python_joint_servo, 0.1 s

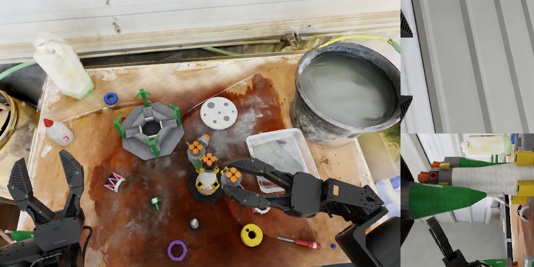R joints 34 -43 -11 -136 141 -7 -43, 307 -80 228, 33 94 1, -94 33 0, 42. L joints 4 74 -49 -123 -7 -31 90, 353 282 293, 81 11 57, 22 -97 -13, 67. Camera 155 -5 761, 44 -3 -90, -7 -100 0
right.servo_j([0.586, -0.752, -0.194, -2.379, 2.459, -0.120, -0.745])
right.gripper.move(0.042)
left.servo_j([0.064, 1.299, -0.861, -2.143, -0.125, -0.539, 1.569])
left.gripper.move(0.067)

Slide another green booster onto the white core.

right.gripper.move(0.000)
left.servo_j([0.265, 1.324, -0.745, -2.159, -0.090, -0.600, 1.570])
left.gripper.move(0.068)
